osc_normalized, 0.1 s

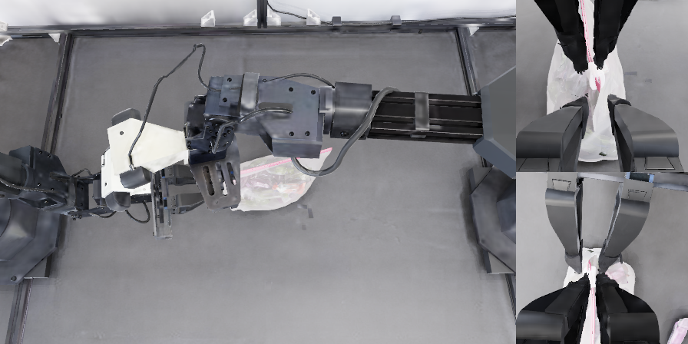R 48 82 146, -5 20 -98, 97 25 0, 2. L 44 83 100, 13 -97 -21, -99 -14 -1, 11. Camera -117 5 680, 30 1 -95, -1 -100 -2

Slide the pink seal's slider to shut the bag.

[0.043, -0.031, 0.026, 0.000, 0.006, -0.023, -0.51, 0.000, 0.000, 0.000, 0.000, 0.000, 0.000, 1.00]
